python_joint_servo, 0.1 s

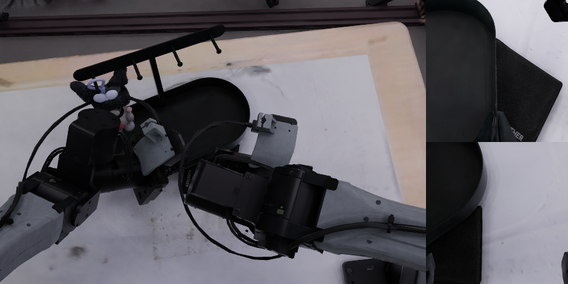R joints 64 91 65 -54 28 80, 207 -68 106, 49 -8 -87, -29 -95 -8, 98. L joints -30 85 32 3 36 24, 236 59 60, 16 -77 -62, -94 -31 15, 3. Camera 92 16 696, 27 -3 -96, -11 -99 0
right.servo_j([1.119, 1.596, 1.126, -0.941, 0.495, 1.391])
right.gripper.move(0.098)
left.servo_j([-0.529, 1.489, 0.564, 0.058, 0.626, 0.415])
left.gripper.move(0.003)

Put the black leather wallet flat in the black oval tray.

right.servo_j([1.155, 1.721, 1.175, -0.862, 0.507, 1.450])
left.servo_j([-0.426, 1.527, 0.665, 0.016, 0.682, 0.552])
left.gripper.move(0.000)
